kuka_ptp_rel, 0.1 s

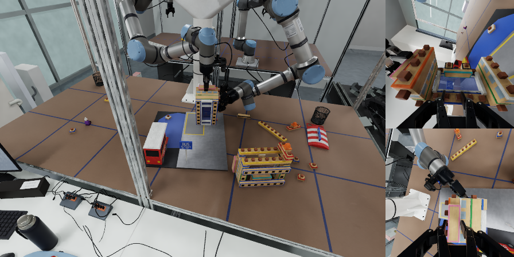R joints 35 -7 70 -124 125 -46, 429 139 318, -26 -4 -96, 94 23 -26, 44. L joints -14 -101 -93 -188 -46 54, 444 202 195, 82 -54 -18, -25 -6 -97, 45. Camera 1442 365 842, -75 -23 -62, -29 96 0

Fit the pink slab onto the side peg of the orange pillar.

R: PTP_REL {A1 0.46, A2 0.69, A3 -0.15, A4 -0.88, A5 0.23, A6 -0.51}
R: GRIP(43.6)
L: GRIP(4.8)
